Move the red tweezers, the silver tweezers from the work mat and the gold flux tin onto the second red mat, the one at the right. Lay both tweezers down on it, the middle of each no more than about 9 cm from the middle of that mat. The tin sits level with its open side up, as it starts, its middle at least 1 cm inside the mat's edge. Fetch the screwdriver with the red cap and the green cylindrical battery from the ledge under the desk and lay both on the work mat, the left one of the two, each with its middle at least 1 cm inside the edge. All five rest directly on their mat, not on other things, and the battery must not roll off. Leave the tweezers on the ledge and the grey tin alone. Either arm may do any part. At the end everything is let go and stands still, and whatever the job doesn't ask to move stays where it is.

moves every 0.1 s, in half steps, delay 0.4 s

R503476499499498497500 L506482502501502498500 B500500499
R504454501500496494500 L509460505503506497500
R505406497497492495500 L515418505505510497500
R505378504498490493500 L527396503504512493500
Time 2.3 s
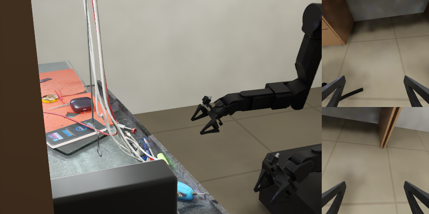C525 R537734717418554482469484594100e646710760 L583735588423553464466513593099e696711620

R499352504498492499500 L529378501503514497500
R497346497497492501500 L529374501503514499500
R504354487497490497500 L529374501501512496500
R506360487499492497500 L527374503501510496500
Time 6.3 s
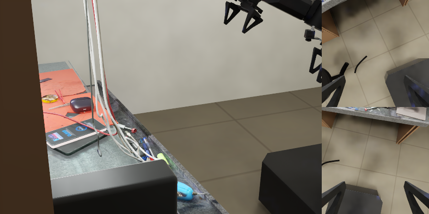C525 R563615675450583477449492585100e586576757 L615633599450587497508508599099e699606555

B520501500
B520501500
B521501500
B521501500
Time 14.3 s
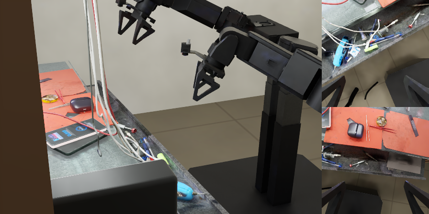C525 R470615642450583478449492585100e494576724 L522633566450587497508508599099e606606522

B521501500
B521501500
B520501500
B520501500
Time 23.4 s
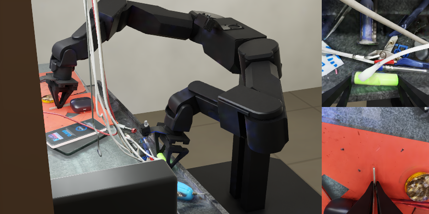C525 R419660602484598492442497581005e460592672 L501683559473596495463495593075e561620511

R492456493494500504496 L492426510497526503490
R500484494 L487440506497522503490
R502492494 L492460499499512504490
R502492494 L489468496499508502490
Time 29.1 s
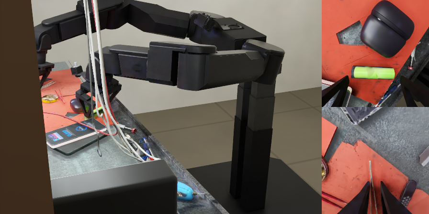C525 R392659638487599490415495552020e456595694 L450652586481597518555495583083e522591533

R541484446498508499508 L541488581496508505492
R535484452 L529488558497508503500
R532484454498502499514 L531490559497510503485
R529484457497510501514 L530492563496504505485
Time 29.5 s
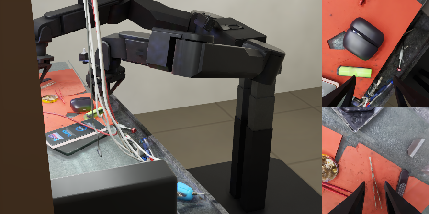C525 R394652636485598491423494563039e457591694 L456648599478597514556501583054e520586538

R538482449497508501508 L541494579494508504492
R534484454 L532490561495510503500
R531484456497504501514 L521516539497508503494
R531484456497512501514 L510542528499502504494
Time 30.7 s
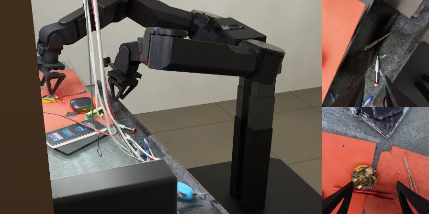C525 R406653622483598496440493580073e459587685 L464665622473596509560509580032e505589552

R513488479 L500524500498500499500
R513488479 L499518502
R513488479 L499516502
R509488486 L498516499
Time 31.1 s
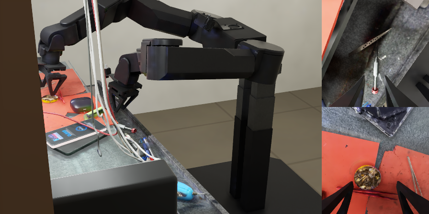C525 R406653621483598496440493580073e459587684 L464671621474596509560509579032e503594552

R504490493 L498516499
R501492496 L496514501
L496508501
L497502501
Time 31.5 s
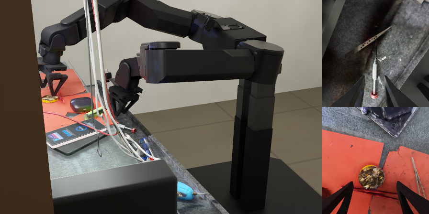C525 R408653619483598494439494579073e459587684 L464675621474596508560510579032e501596553

L497500501
hold
hold
R500514500500502500500 L489516501501496511500
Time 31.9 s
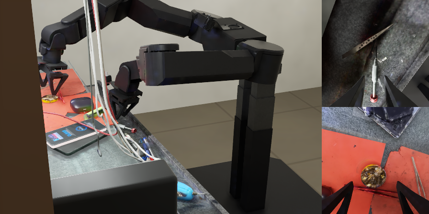C525 R408652618483598494439494579073e460587684 L464677621474596508560509579032e500598553

R500524500 L484530499504490518500
R504526499 L504534501504494508500
R504526501 L511528504
R504532501 L505518504
R505536504 L503520503
R505534504 L502518501
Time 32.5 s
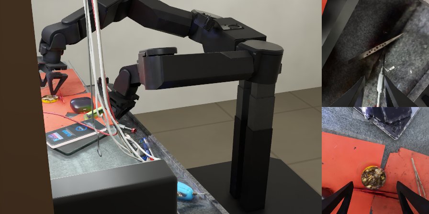C525 R408652618481598493439494579073e460587684 L461681620465593508554513583032e499601553

R503530505 L502510501
R500530506
R500532506
R500532506
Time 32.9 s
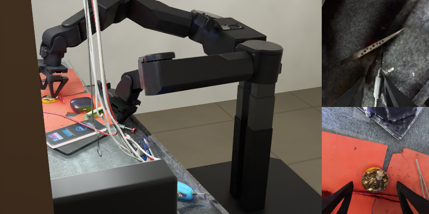C525 R408654617482598493439495579073e459588684 L461685621465593508555513582032e498604553

R500526506
R500520506
R500518506
R500518506
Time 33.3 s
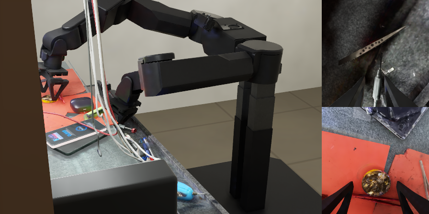C525 R408657617482598492439495579073e459589683 L461685621465593508555513582032e498605554

R501514504
R498508506
R499504504
R499502504
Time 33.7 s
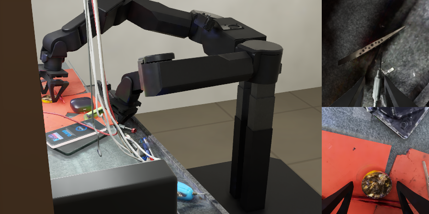C525 R408658617482598492439495579073e458590683 L461685621465593508555513582032e498605554

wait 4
R499502502500502500460 L500500500499500502468
R499502502501502498460 L500500500499500502468
R499502502501500498460 L502500501500500500483
R497500501500500500460 L504500501500500500488
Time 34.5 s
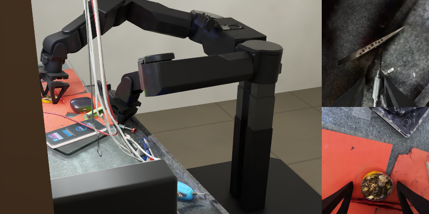C525 R408659617483598493439495579074e458591683 L461685621465593508555513582032e498605554

R499502502500500500460 L504500501500500500488
R497500501500502500460 L504500501501500498488
R497484501 L506478502
R500468500 L506456502
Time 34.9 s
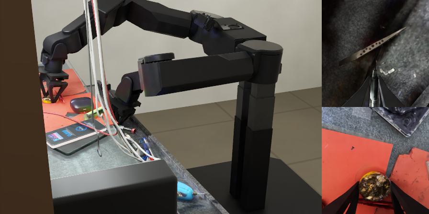C525 R408659617483598493439495579051e458591683 L461685621464593508555514582013e498605554

R498436499 L509424503
R496412499 L506390508502502507490
R491422495496500505490 L506390506502502507490
R492454491494500504490 L508408503e529460482
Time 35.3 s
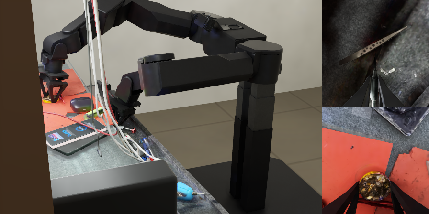C525 R409659618484599494439495579051e459589683 L462684620467594507555513583013e499602554

R501484490 L506426502e523474482
R504490489 L501450504504500506490
R503490491 L502456501
R503490491 L504456499
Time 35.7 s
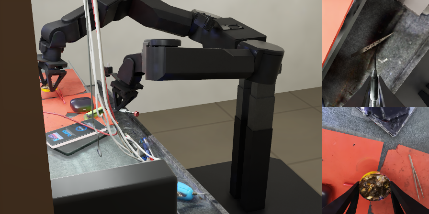C525 R408649619483598495439493579051e460585684 L464668622466594507555514582013e502594553

R503492492 L503452499
R503492492 L502458501
R502492494 L502466501
R501494496 L502468501
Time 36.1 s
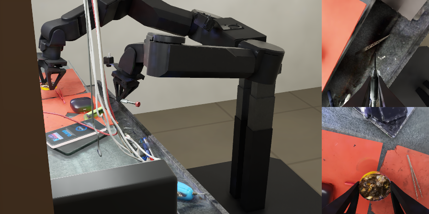C525 R408649619483598495439494579051e460585684 L465661622466594508555514582013e504591551

L503470499
L503470499
L503470499
L503472499
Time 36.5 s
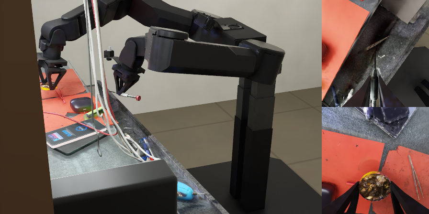C525 R408648618483598494439494579051e460585683 L465656622465593507555514582013e506588551

L501478498
L501484498
L503486499
L501486498
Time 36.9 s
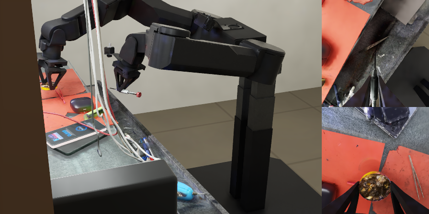C525 R408648618483598494439494579051e460585683 L466653623465593507555514583012e507587551

L501488498
L500494500
hold
hold
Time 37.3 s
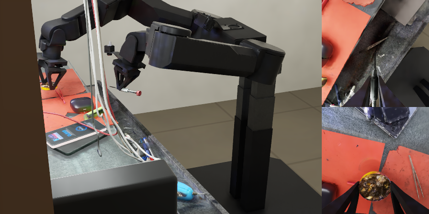C525 R408648618483598494439494579051e460585683 L466651622464593508555514583012e508586551

hold
R499500516500496500490 L486494491
R498500533500490500490 L470488482500504500490
R494502561500486500490 L447482463499502502490
R489500578501482503490 L428480451499498504490
R489498583501482503490 L421482446499498504490
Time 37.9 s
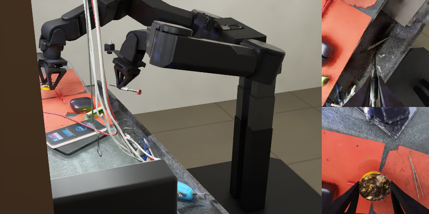C525 R408648618483598494439495579051e460585685 L466651623464593509556514582012e508585550

R493496553501490503490 L446494461
R495502553503488503490 L444496458497494501490
R496504564503480503490 L439500456497502501490
R493502584504482501490 L421498445497500501490e496524488
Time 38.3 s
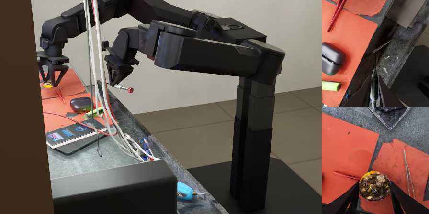C525 R408649627486599491429496571051e459585694 L459647618465593512562513577012e511585547

R487502570503492503490 L442502451e497522491
R490500562503490503490 L446510461503494499490
R498504563504480501490 L439506461499502502490
R493502580502482501490 L424508450499500502490
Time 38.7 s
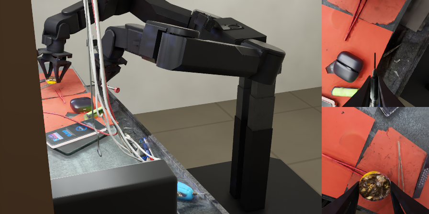C525 R408649638487598488420496559051e460585705 L447644611464593511566517573012e512586545

R487502570501492503490 L444512460
R489502564503492503490 L443512462500498500490
R494502568504482501490 L440514465497506501490
R491502579501482503490 L425518452497500501490
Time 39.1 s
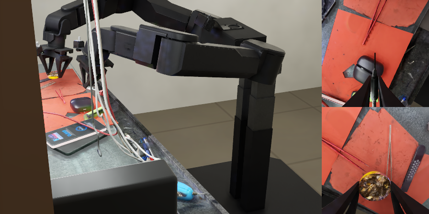C525 R407649649488598486412497548051e461586715 L437643604464592513568517571012e511588545

R486502569503494503490 L446518461
R486502569504494501490 L446522461498496499490
R491504571503482503490 L441526462498504499490
R486504586501484503490 L426530448498500499490
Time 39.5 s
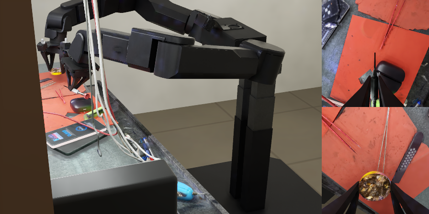C525 R408650660490598485407496536051e463587723 L427643598463592514571518568012e509591546

R484504568 L449526456496494499490e475530519
R486532544502500501490 L470546471498492499490e481538506
R494560530504492501490 L484570492503500499490
R500554525 L491564495
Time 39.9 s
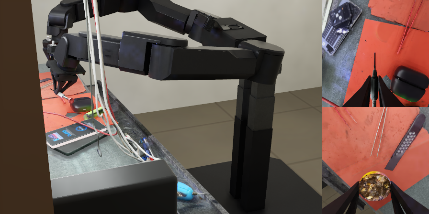C525 R407650671492598484403496523051e465589730 L417645592463591516574519564012e505594549

R501548523504502495490 L495550496
R498536518 L496542499
R497526516 L499534497
R501522517 L503530499
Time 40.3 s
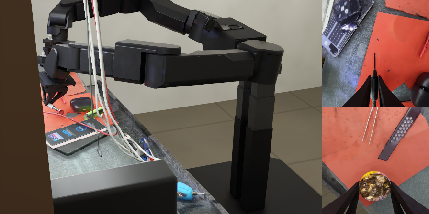C525 R405654676490598483402493520051e465591733 L413652589462591515573519566012e502598551

R499514516504502499519 L501524498497500497515
R499512515504502499519 L499520497497500497515
R499512515504502499517 L499518497497500497513
R499512515e501510509 L501518498
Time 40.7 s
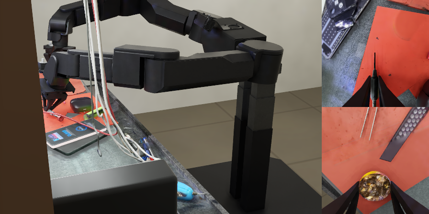C525 R405658676491598483402495520051e465593734 L413656588462591516573519566012e501601551

R500510513e501510509 L501516498
R501506504 L499510497
R501504503 L498504499
R502468494500498500500 L500466500
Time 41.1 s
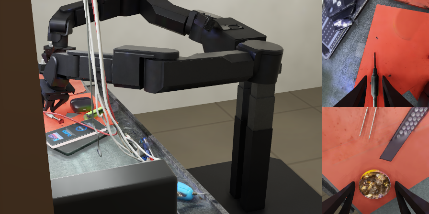C525 R405659677491598484402494520068e465594734 L413657589463592515573519566026e501601551

R504434489502496501500 L503432499
R504436455501488503492 L513416498503496505512
R503446427500482506492 L525410495503492509512e537470464
R512466405501476503500 L544424500504496506507e542476455
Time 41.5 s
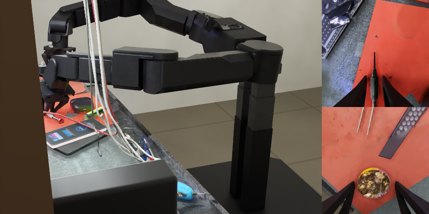C525 R405659679492599486402495521068e465594734 L413659588465593513573519565026e501601551

R509474434501484503500 L532450504505500504500
R505480439501486503492 L543458504503496505519
R510484432503482503492 L558460498503490505519
R512484413503480503500e488478429 L575456496504494506510
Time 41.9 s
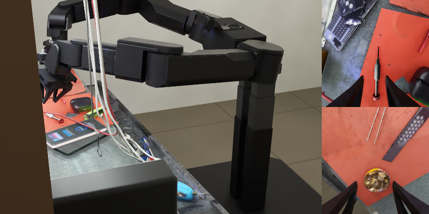C525 R408653670494599488401495511060e464591729 L417646586462592512569519570037e505596548

R512484430501482503500e494478441 L553462505504498506500
R509490440504484501493 L554466507503498503518
R506484437503484503493 L563464502503492503518
R510484421506482502500 L573456497502494507510
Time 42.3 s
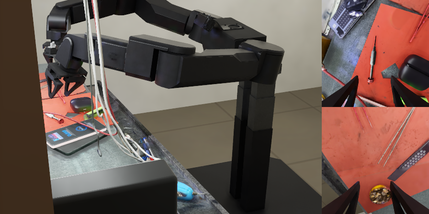C525 R409652660494599490400494502051e461589721 L424641584460591510564520575055e511594541

R513488435504484501500 L554462501502498507500e547470478
R509488435501486503492 L555466506503496505519e546470482
R508492437504484501492 L559470494501492504519
R511494430504484501500 L565474494501494503510
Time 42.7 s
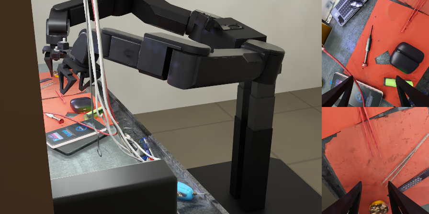C525 R411651648495600492401494489044e459588709 L435637582458591508558519579072e520592535

R515494431502484501500 L556478498501494503500
R508490456500490500500e506490456 L534480505
R505492466498494499496e506490464 L527484503501502503509e526476498
R502496475503494503500 L523484499502498501509e525474500
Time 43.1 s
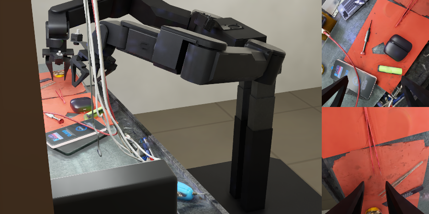C525 R413650637495600495403494478036e459587698 L445631581455589507552520583090e528588531

R504496470501494503500 L523482493497496501506
R506496470501494503500 L520492498
R503494473 L519494500
R503496478502494501500 L518490498501498503500
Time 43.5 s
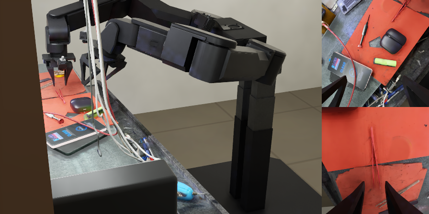C525 R415651629496600496405495471033e459587689 L451629581454589507550519585096e533586529

R503500478502494501500 L518488498e522480499
R504502474500496500500 L518488498e523478501
R507500479 L514488496
R505496485 L511494499
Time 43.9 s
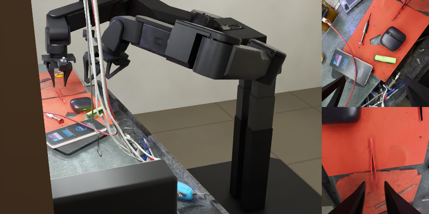C525 R416651625495600497406494468032e459587685 L453628581454589506548520586099e536584528

R504496489 L508498501
R504496489 L508496501
R504496489 L508496501
R503496491 L508496501
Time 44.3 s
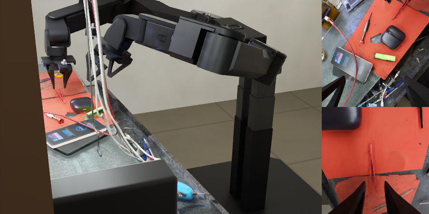C525 R416651623495600497406495466032e459588683 L455627580453588505547520586099e538581529

R502498494 L504496499
L503496499
hold
hold
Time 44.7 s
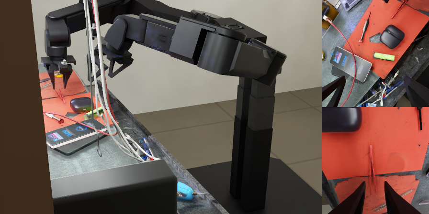C525 R416651622495600497406494465032e459588682 L455627581454588505548520586099e538581528

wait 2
R504512501500496500500
R505524504
R504522508
R506522506503496499500
R501518509
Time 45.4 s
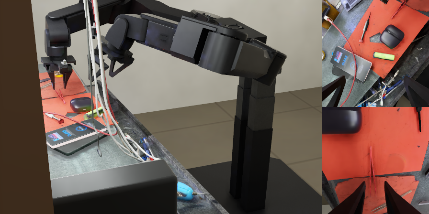C525 R416651622495600497406494465032e459588682 L456626580453588506548520586099e539581528

R501520509
R501516509
R499514510
R497514509
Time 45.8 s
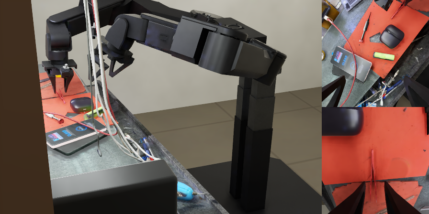C525 R417655622495600497407494463032e459589682 L456626580453588506548520586099e539581528

R499518510
R499518510
R499510510
R499504510
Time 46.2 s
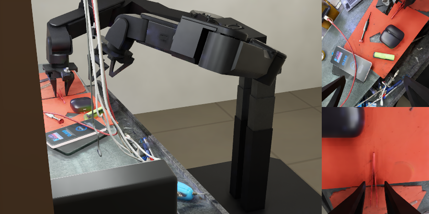C525 R417657621495600497407494463032e458591681 L456626580453588506548520586099e539581528

R499502510
R499502510
R499504510
R499502510
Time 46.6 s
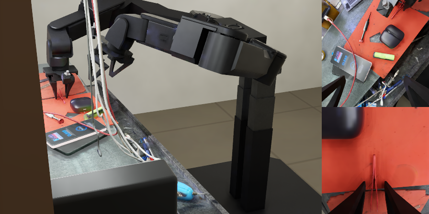C525 R417660621495600497407495463032e458592682 L456626580453588506548520586099e539581528

R497502509
R497502508
R498502506
R498502506
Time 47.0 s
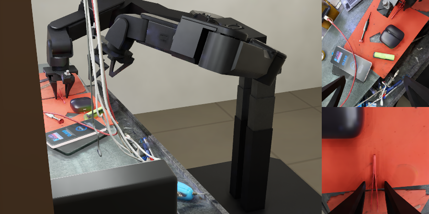C525 R417660621495600497407494463032e458592682 L456626580453588506548520586099e539581528

R499502504
hold
hold
R497502501500500500469
R497502501500500500469
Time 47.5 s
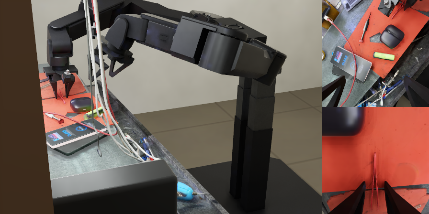C525 R417660622495600497407494463032e457592683 L456626580453588506548520586099e539581528

R498500499498500499484
R501500498498500499492
R500500500500500500492
R500500500500500500492
R501484498
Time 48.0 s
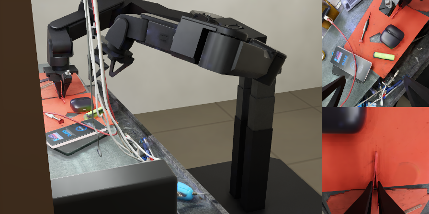C525 R417660622495600497408494462009e457592683 L456626580453588506548520586099e539581528

R500468500
R499436497
R494414500
R489426496497502508492
R492460493497502508492
R500490494
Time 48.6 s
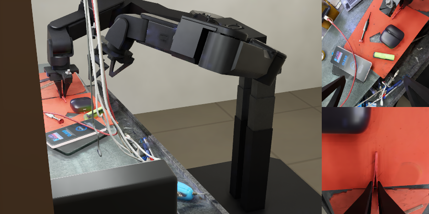C525 R418659623498600498408497462009e458591683 L456626580453588506548520586099e539581528

R502496494
R504496495
R504498495
R504496495
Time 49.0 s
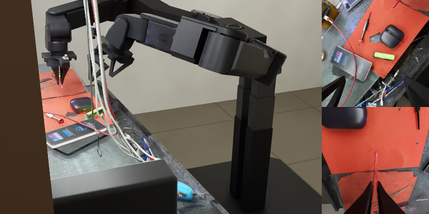C525 R416648624495600497407494463009e460586684 L456626580453588506548520586099e539581528

R502494494
R501496496
hold
hold
hold
